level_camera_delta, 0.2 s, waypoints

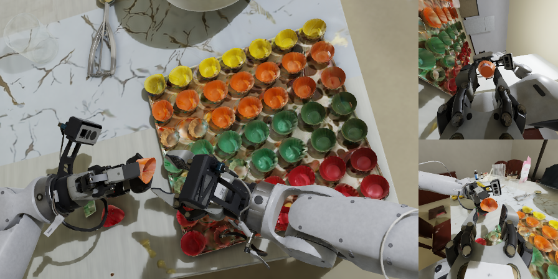R -277 732 195, -94 -7 35, 34 9 94, 50. L -317 733 205, 98 -10 20, -7 -99 -16, 30. Camera 874, -25 92 31, 96 27 0

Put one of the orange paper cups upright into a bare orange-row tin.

R492501504500500500501 L500500500500500500498
